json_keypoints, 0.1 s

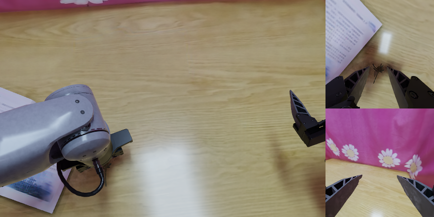R 356 -306 196, 93 25 -26, 26 -97 0, 82. L 304 91 15, 0 0 -100, 32 -95 0, 41. Camera 94 -13 844, 36 -4 -93, -10 -100 0
{"right": {"points": [243.9, -336.2, 227.8, 342.6, -257.1, 196.4, 368.9, -355.8, 196.2]}, "left": {"points": [303.8, 90.5, 135.0, 313.4, 61.7, 15.0, 294.1, 119.5, 15.0]}}

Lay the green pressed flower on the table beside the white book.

{"left": {"points": [302.9, 90.3, 145.7, 312.2, 61.4, 25.6, 292.5, 119.6, 25.7]}}
